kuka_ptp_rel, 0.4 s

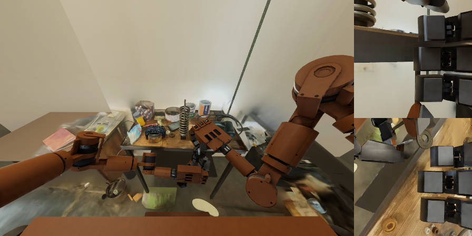R joints 17 100 -49 -124 -9 103 133, 446 -113 63, -1 3 -100, -94 35 2, 21, tips -135 -56 128, -132 -92 121, -95 -107 119, -74 -133 107. L joints -149 -93 19 59 -29 36 -126, 456 -114 -74, 98 2 -17, 14 -70 70, 9, tips -136 69 119, -107 79 112, -83 104 112, -60 128 99. Torso joints 627. Base. Head 0 36. Camera 82 1 543, 81 0 -59, 0 -100 0

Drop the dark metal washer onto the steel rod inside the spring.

R: PTP_REL {A1 4.22, A2 4.37, A3 -2.04, A4 -0.13, A5 4.99, A6 0.42, A7 5.01}
R: GRIP(19.4)
L: PTP_REL {A1 -0.20, A2 1.16, A3 -0.39, A4 3.14, A5 -1.04, A6 -2.74, A7 1.18}
L: GRIP(7.8)
